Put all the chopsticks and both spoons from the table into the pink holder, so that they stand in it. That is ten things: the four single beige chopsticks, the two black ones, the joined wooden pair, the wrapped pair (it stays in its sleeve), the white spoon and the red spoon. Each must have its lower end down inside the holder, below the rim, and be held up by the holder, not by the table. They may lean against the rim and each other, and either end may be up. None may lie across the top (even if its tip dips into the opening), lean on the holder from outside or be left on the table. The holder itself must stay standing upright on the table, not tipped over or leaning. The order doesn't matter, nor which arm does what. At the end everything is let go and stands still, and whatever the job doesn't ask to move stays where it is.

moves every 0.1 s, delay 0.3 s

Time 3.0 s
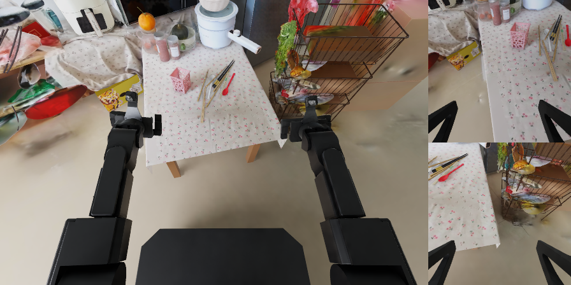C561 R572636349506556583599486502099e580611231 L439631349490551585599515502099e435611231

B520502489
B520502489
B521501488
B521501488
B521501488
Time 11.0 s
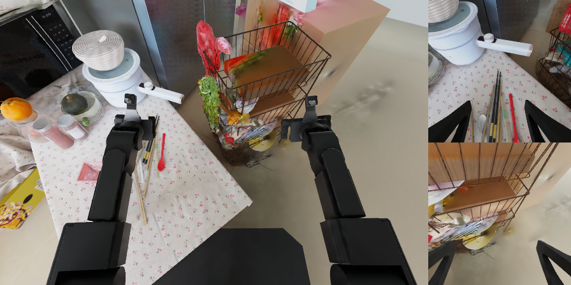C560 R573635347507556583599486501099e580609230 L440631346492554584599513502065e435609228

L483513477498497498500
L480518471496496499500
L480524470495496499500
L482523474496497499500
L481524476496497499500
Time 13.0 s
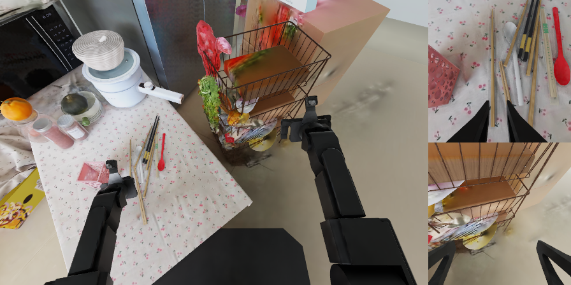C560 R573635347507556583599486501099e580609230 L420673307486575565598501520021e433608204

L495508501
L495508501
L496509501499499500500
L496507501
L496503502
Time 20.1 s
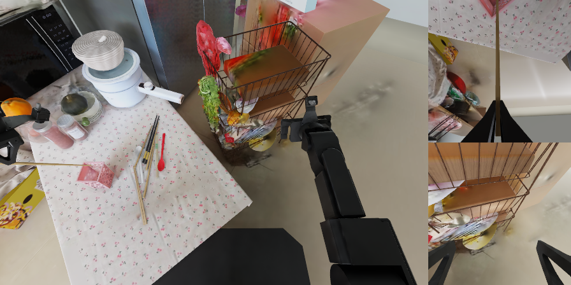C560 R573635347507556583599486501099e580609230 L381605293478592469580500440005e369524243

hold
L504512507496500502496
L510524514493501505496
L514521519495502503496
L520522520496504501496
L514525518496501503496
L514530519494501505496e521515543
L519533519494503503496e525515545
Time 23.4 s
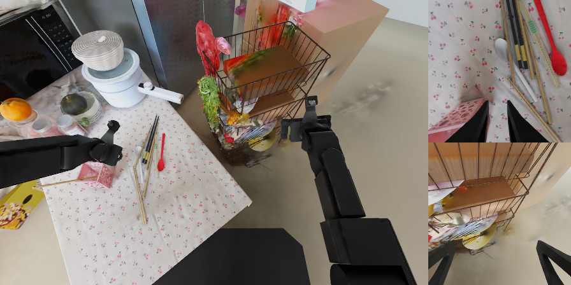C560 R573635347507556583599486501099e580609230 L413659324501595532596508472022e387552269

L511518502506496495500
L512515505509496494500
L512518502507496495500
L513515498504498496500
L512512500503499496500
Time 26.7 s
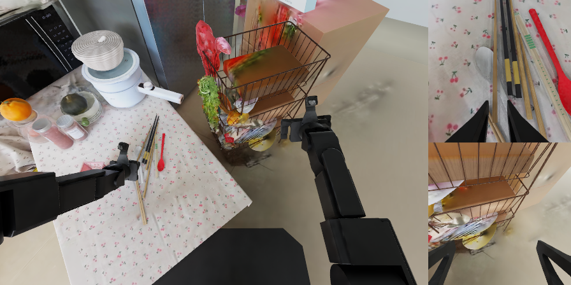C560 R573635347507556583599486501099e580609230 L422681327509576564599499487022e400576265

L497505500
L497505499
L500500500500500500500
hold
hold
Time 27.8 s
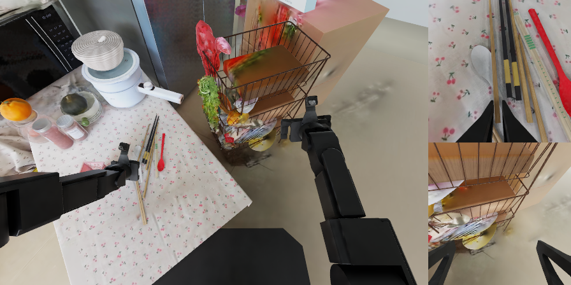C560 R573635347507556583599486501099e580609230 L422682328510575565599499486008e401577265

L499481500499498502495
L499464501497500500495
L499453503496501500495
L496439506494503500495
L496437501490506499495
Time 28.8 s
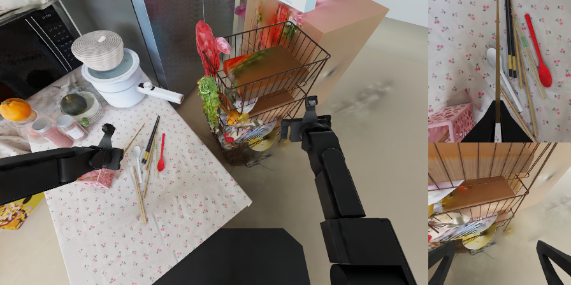C560 R573635347507556583599486501099e580609230 L416656321508590542598500482005e383554261

L466458480488511506495
L467462481488511507495
L467462483489511507495
L469465483489510507495
L467467483489509509495
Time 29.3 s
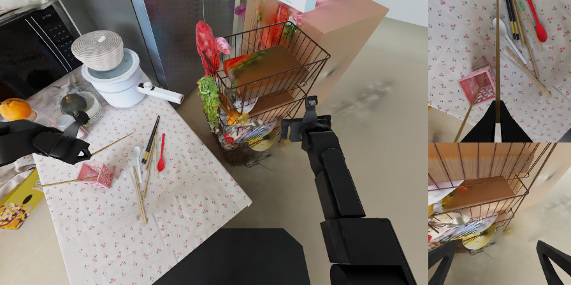C560 R573635347507556583599486501099e580609230 L403633311508598515592499462005e373534252

L469470485488509509495
L471472486488507510495
L473475490489505511495
L474478491488504511495
L481484495489503511495
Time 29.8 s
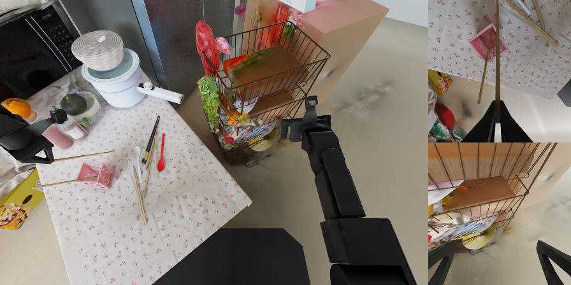C560 R573635347507556583599486501099e580609230 L390618300495599489583498444005e370524246

L488489500491501510495
L497496504495501505495
L502500508
L500499506
L498499504
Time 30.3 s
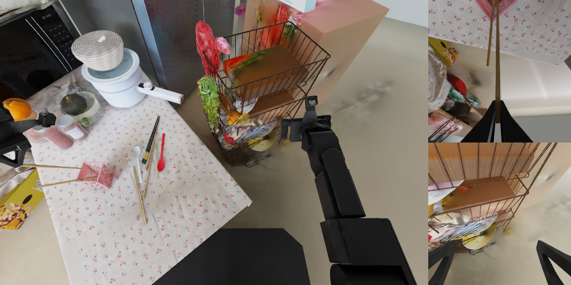C560 R573635347507556583599486501099e580609230 L381610294477592469579499439005e370522246

L499499504
L499499503
L500500502
L501500502
hold
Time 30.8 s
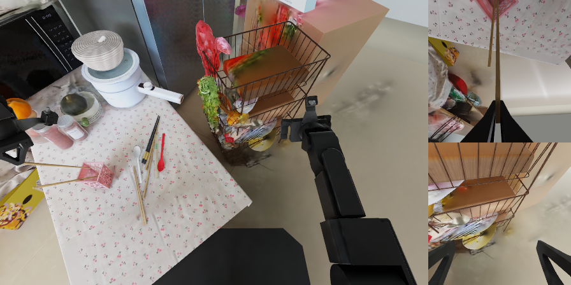C560 R573635347507556583599486501099e580609230 L381610295476592469579500439005e371523247

hold
hold
hold
L506511507497500502495
L513522515494500505495
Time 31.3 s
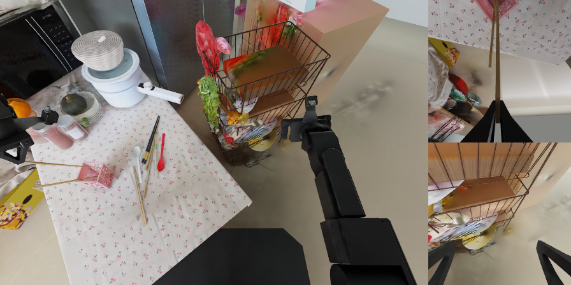C560 R573635347507556583599486501099e580609230 L381609296476592469579500439005e371523249

L513520512495501503495
L511523509494501503495
L504528505492499506495e518510534
L507532507492499505495e522511539
L511529511494501504495
L507527514497499504495
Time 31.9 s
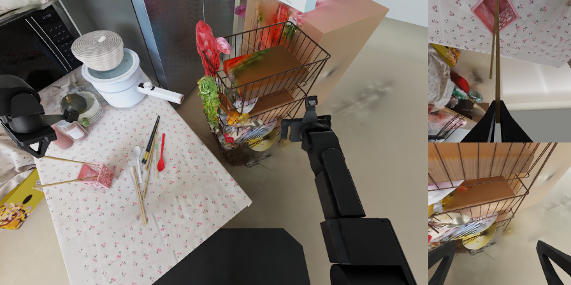C560 R573635347507556583599486501099e580609230 L386617302471588463579500439005e376528260

L503529507496499504495
L503529499496499502495e520512523
L499517495498499501516e513501516
L494503497499500503517
L504497503506497499514
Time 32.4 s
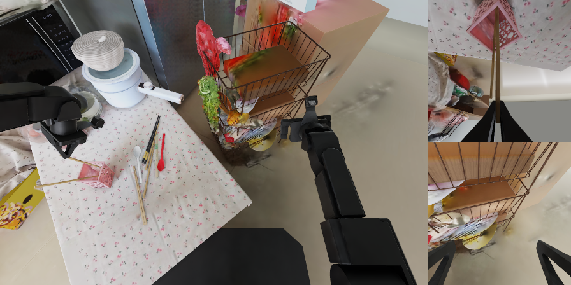C560 R573635347507556583599486501099e580609230 L391629308466584457579500438005e386535275

L514501499510495497500
L524505493512495494500e489493489
L527507490514494492500e488495486
L528510488514494493500
L529513487515494493500
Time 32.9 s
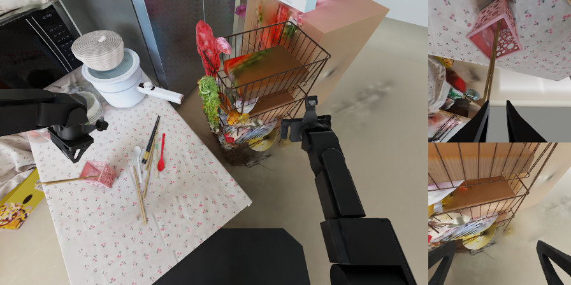C560 R573635347507556583599486501099e580609230 L395635309469587462582505444020e388535278

L530520484514494492500
L531523483513494492500
L529525485514493492500
L529525486515494492500
L527527484514494493500
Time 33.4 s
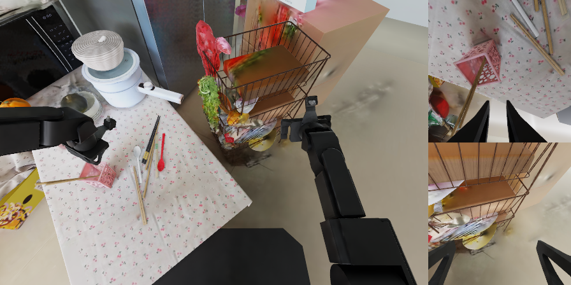C560 R573635347507556583599486501099e580609230 L408641309481598488590512458020e385537273

L529529485513493492500
L530531487513493492500
L532531490515494492500e507540485
L530532489514494492500e507542481
L524533488514493492500
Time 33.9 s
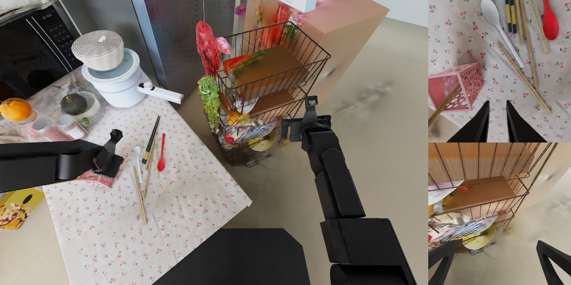C560 R573635347507556583599486501099e580609230 L418654308490598518596514475020e385548268

L518532491515492493500
L510530493513491495500
L504522492506494497500
L501519494506495497500
L500515499509494497500
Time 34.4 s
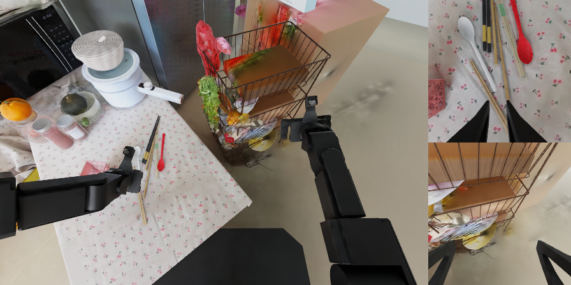C560 R573635347507556583599486501099e580609230 L432667307500588547599507488020e390566261

L500520492507494498500
L502516490504497498500
L500513493501497498500
L496510497502497499500
L497511496502497499500
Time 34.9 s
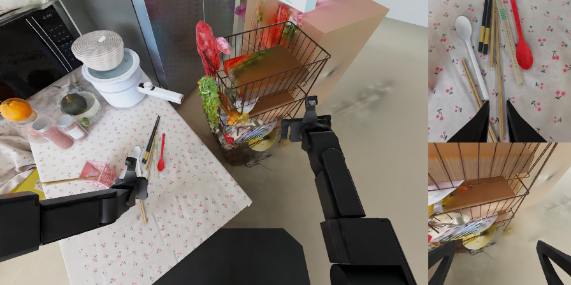C560 R573635347507556583599486501099e580609230 L434674306500580560600503496020e394576256

L499512493501498499500
L500512493501498499500
L499511494501497500500
L498509494
L499506493
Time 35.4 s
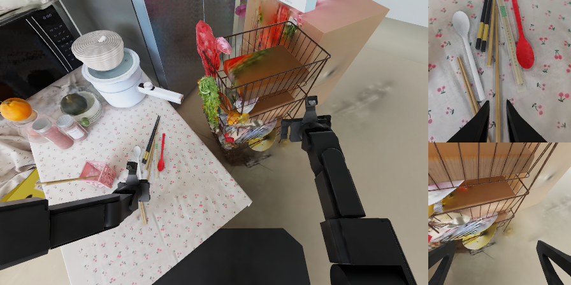C560 R573635347507556583599486501099e580609230 L434678307500577564600501498020e396579254

L497503494
L497503494
L497503495
L497503494
L498503495
L498502497
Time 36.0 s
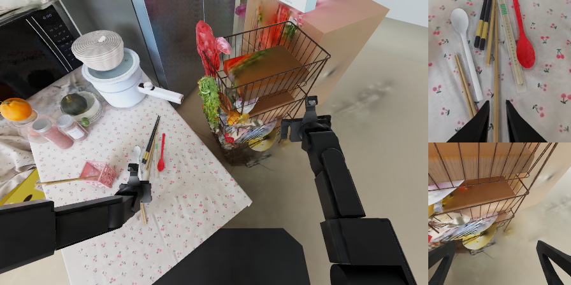C560 R573635347507556583599486501099e580609230 L435680306500576565600501500020e397581254

L498500500
L498500500
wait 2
L498503499
L498506499
L497507499
L500507500
L505508500
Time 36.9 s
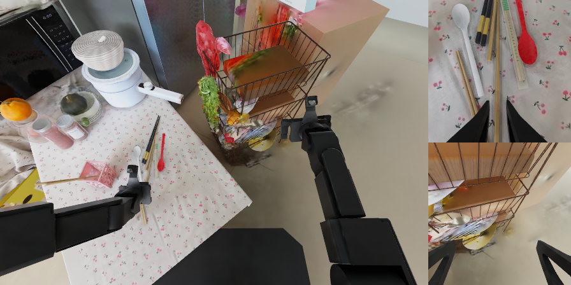C560 R573635347507556583599486501099e580609230 L434681305499577564600501501020e397581253

L506507500
L505506499
L504505500
L504505500
L506505500
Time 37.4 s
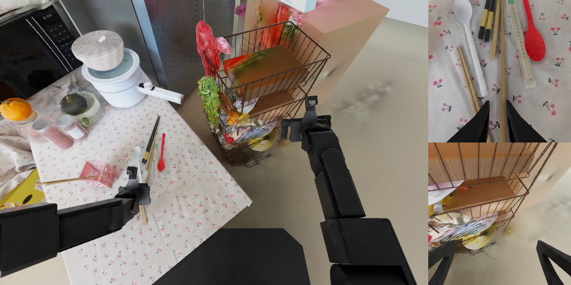C560 R573635347507556583599486501099e580609230 L433683305498577564600501501020e398582253

L506505500
L505506499
L505506500
L500500500
L500500500
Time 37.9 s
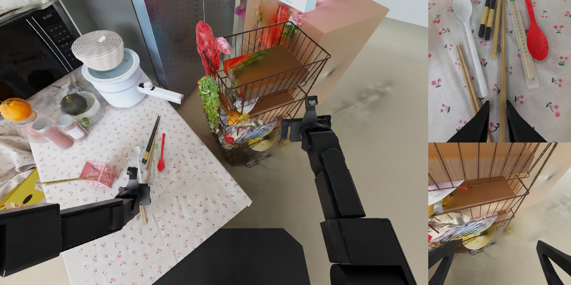C560 R573635347507556583599486501099e580609230 L432684305498576565600501501020e399583253

L500499499
L502499499
L501499499
L500499499500500500479
L500499499500500500479
L501499499500500500492
L501499499500500500495
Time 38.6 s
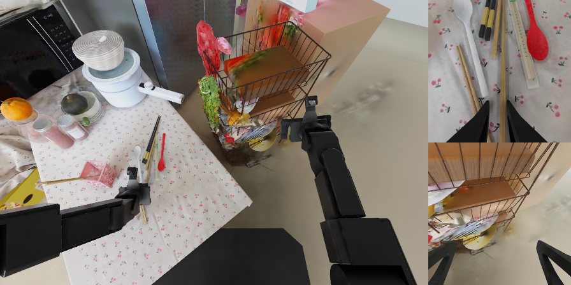C560 R573635347507556583599486501099e580609230 L432684305498576565600501501015e399583253

L502490499500501499495
L502481499500502498495
L500467501498501499495
L499459503496501500495
L501447507494503498495
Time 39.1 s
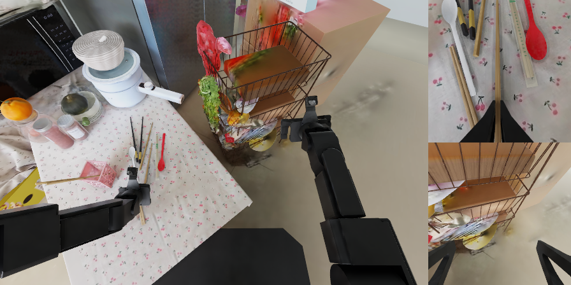C560 R573635347507556583599486501099e580609230 L433683304499577564600501501006e398581253

L498441509492505498495
L487441505490508499495
L479445501489510500495e469446495
L471449500489512502495e471447489
L468453499489511502495
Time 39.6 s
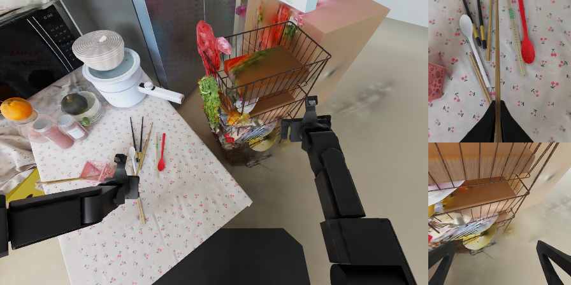C560 R573635347507556583599486501099e580609230 L429663303501586551600500498006e386566253

L465454505491512503495
L462458504491512504495
L461465498489511505495
L458467500490511506495
L456469502490510507495
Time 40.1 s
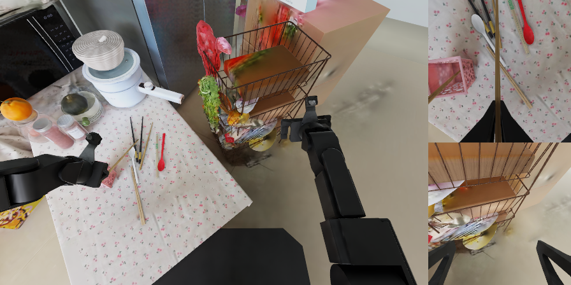C560 R573635347507556583599486501099e580609230 L416641300509596527597498476006e373541249

L451471503490509509495
L454473503490509509495
L456473504491508509495
L459474504491507510495
L461475504490506511495
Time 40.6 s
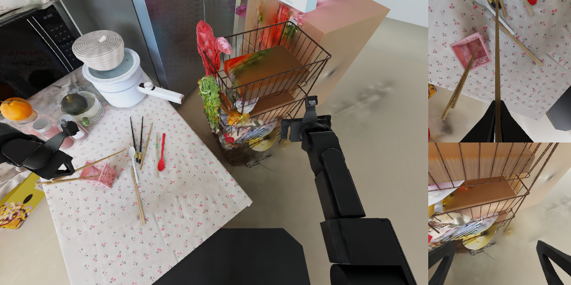C560 R573635347507556583599486501099e580609230 L401625295505600501588496453006e370527243

L468477506490505511495
L473479507490505511495
L484485508491503509495
L494491511492502508495
L501497510496502504495
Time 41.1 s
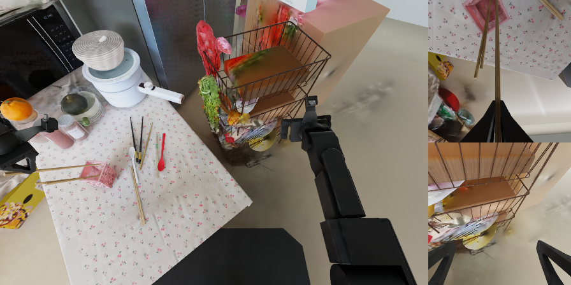C560 R573635347507556583599486501099e580609230 L385615292489597479581497442006e369523242

L502499510
L499499506
L498499506
L498499506
L499499506
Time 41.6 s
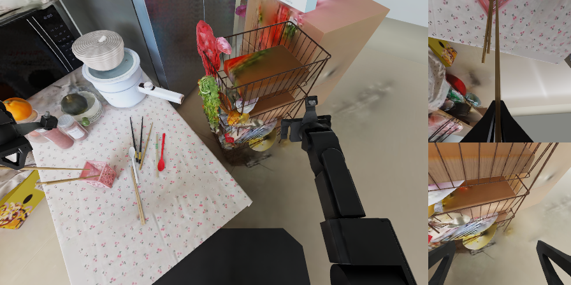C560 R573635347507556583599486501099e580609230 L381611293477592468579498439006e370524245

L500500505
L501501503
L501501502
hold
hold
hold
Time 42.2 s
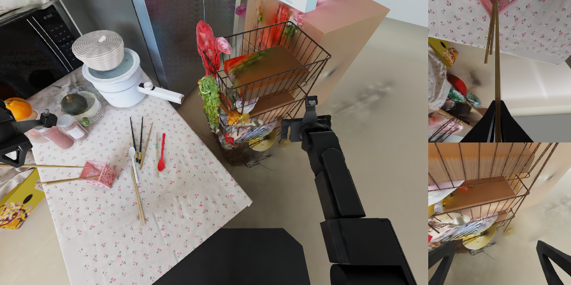C560 R573635347507556583599486501099e580609230 L381610294477592469579499439006e370524246

L506511507497500503495
L512522514493500506495
L518532518492501506495
L517534516493501505495
L508529507493499504495e519511534
L504530503493499505495e520509533
L502527509495500506495
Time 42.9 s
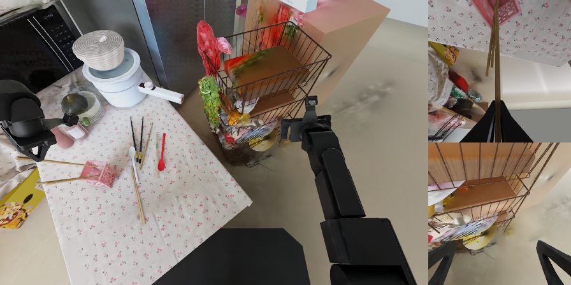C560 R573635347507556583599486501099e580609230 L386618301471589464579500438006e375530258

L505525511498499503495
L504524505498499502495
L497516495497499502516e511502514
L495508493497499501516e507494511
L506498493503498501522
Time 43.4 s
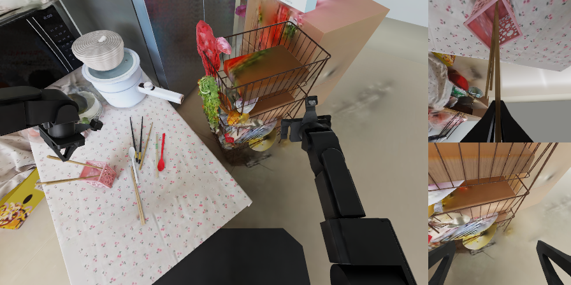C560 R573635347507556583599486501099e580609230 L391630307467584457579500439006e385537273

L520496495510494500512
L534499482511495496506
L535500478513493495500e486492482
L534504473513492495500e487496483
L534507470512493496500
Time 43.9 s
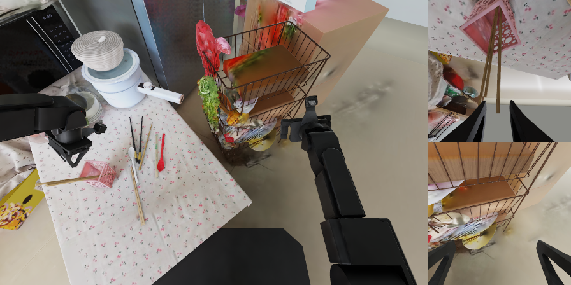C560 R573635347507556583599486501099e580609230 L395634305467586460584506446029e386536275

L533509472513492496500
L532514469512492495500
L530514470512492495500
L528514473513492496500
L527516473513492496500
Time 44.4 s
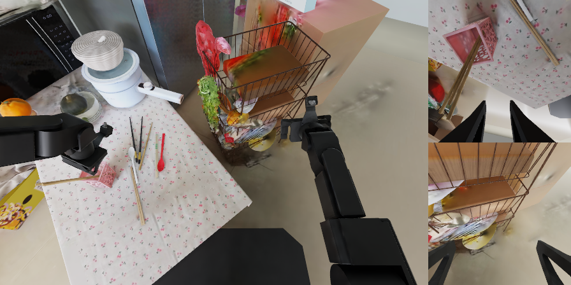C560 R573635347507556583599486501099e580609230 L408636300475595480591516463029e382536269

L527518473513491496500
L528520475513491495500
L533522476512492494500
L530523477512492494500
L526523479513491495500
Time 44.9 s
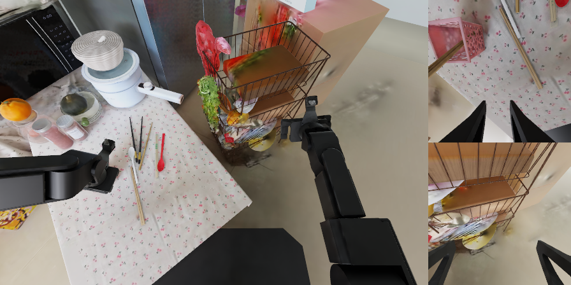C560 R573635347507556583599486501099e580609230 L419645291479597507597522488029e382548263

L521525479512490496500
L522526480512490495500
L516527483513489496500e512544456
L508529484513488497500e514541452
L504531484513487498500
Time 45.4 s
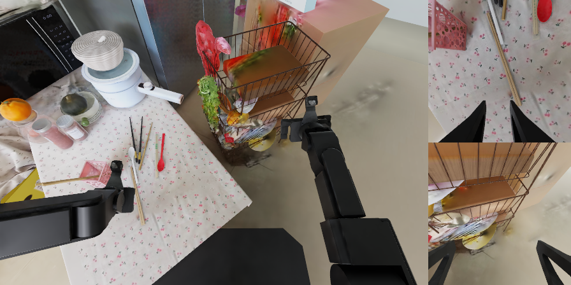C560 R573635347507556583599486501099e580609230 L430656284482593531598516508029e386567252

L502531485512487498500
L500521488505492499500
L496519488504493500500
L495516496509493500500
L496522488506491499500
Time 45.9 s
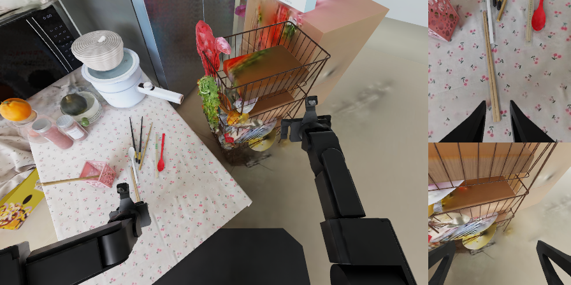C560 R573635347507556583599486501099e580609230 L437668280480584551596506528029e394585232

L499521485502494499500
L495515491500496501500
L493510496
L495509496501498500500
L497509496
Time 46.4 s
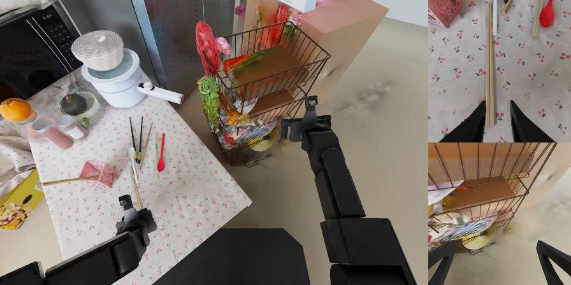C560 R573635347507556583599486501099e580609230 L437675278476578558593501537029e399591224

L496510492
L496510491500498500500
L497507493e504504490
L496505492
L497503493
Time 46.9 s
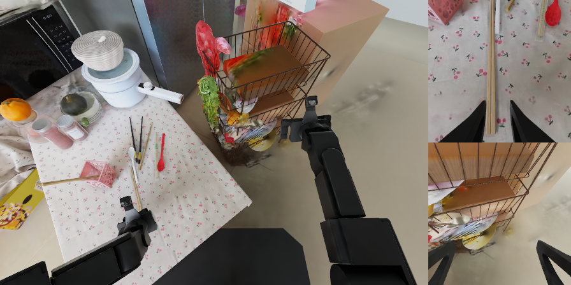C560 R573635347507556583599486501099e580609230 L436678279476576560592500538029e401593223

L497502494
L497502494
L497502494
L498502495
L498501498
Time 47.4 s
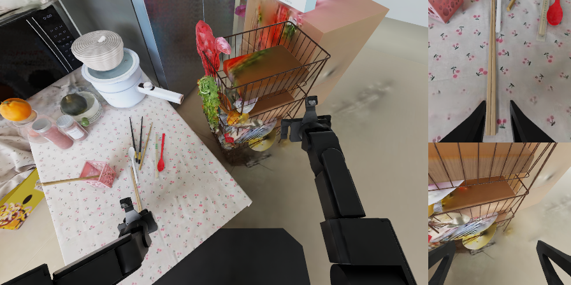C560 R573635347507556583599486501099e580609230 L436679279475576560592499539029e402593222

hold
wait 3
L498502498
L497504496
L496504495
L497505497
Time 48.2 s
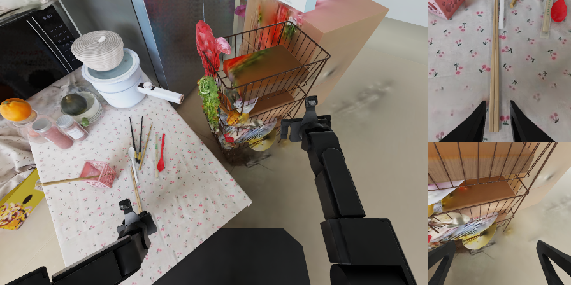C560 R573635347507556583599486501099e580609230 L436680277475576560592499540029e402593221

L498506500
L499506501
L501505502
L503504503
L502503504
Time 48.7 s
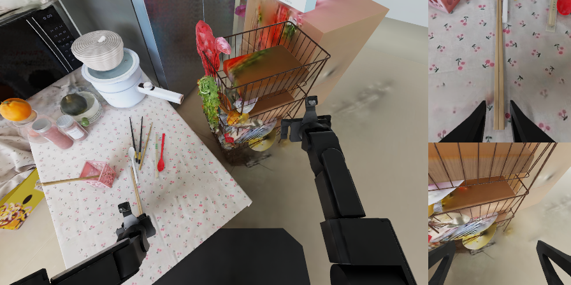C560 R573635347507556583599486501099e580609230 L435682276475577559592500540029e402593220

L502503504
L502502504
L503502504
L503503504
L503504504
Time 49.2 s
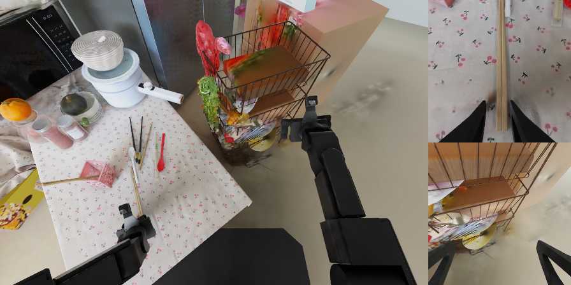C560 R573635347507556583599486501099e580609230 L434684275474577559592500540029e403594220

L500500500
L500500500
L500499502
L500499502
L500499502500500500471
